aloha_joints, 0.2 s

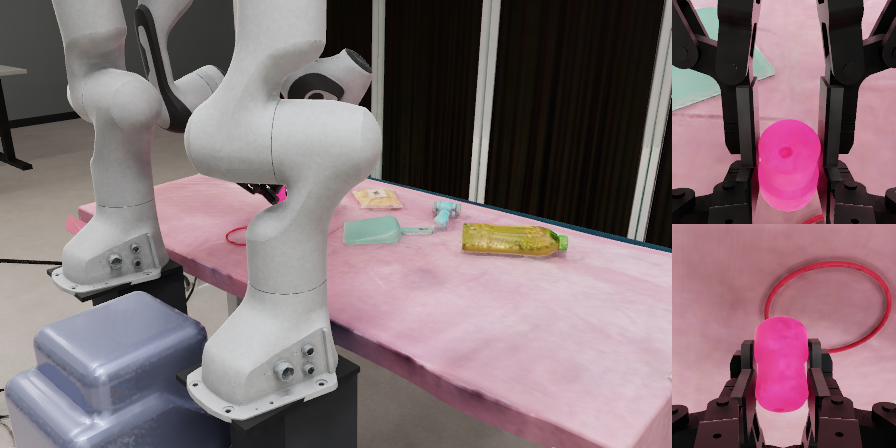R joints 37 8 8 -139 64 147 16, 320 164 123, -19 54 -82, -95 -32 1, 27. L joints -3 -7 16 -169 -79 131 111, 315 180 94, 25 -73 -64, -95 -32 0, 30. Camera -496 -880 517, 64 68 -35, 73 -69 -1
[-0.050, -0.130, 0.282, -2.947, -1.386, 2.290, 1.932, 0.35, 0.651, 0.146, 0.141, -2.427, 1.124, 2.559, 0.271, 0.32]

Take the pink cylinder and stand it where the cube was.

[-0.050, -0.132, 0.282, -2.948, -1.386, 2.290, 1.933, 0.00, 0.651, 0.137, 0.139, -2.433, 1.120, 2.556, 0.276, 0.00]
